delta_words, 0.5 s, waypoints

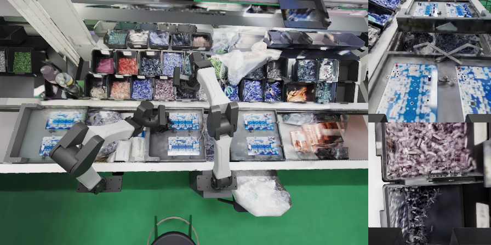R 92 798 453, -32 94 14, 3 -14 99, 14. L -14 822 244, 90 43 5, 6 -1 -100, 25. Camera 956, 6 95 31, 100 -6 0

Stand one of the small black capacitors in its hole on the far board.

R right 2 down 22 away 12 ccw 1 tipleft 1 open 1 L right 0 tipaway 0 close 1
